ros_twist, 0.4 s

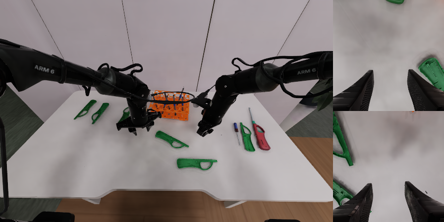R 324 -154 77, 6 7 -100, 75 -67 0, 44. L 321 110 69, 10 7 -99, 42 -91 -3, 44. Camera 22 2 479, 71 1 -70, 2 -100 1

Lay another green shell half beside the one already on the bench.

right_twist: {linear: {x: 0.003, y: 0.235, z: -0.040}, angular: {x: -0.11, y: 0.07, z: 0.33}}
right_gripper: {position: 0.045}
left_twist: {linear: {x: -0.003, y: 0.193, z: 0.026}, angular: {x: -0.01, y: 0.02, z: -1.21}}
left_gripper: {position: 0.045}
